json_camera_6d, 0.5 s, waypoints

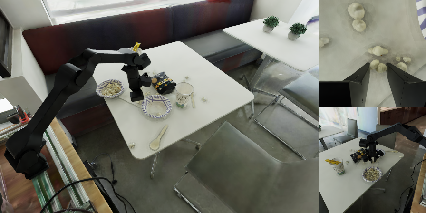R -124 -53 848, 2 66 75, 22 73 -65, 22. Camera 622, 3 -66 -75
{"arm": {"position": [-0.124, -0.053, 0.848], "rotation": [0.975, -0.180, 0.126, 0.219, 0.731, -0.647], "gripper": 0.022}}

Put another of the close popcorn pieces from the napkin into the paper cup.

{"arm": {"position": [-0.123, -0.078, 0.819], "rotation": [0.969, -0.222, 0.106, 0.237, 0.734, -0.637], "gripper": 0.022}}
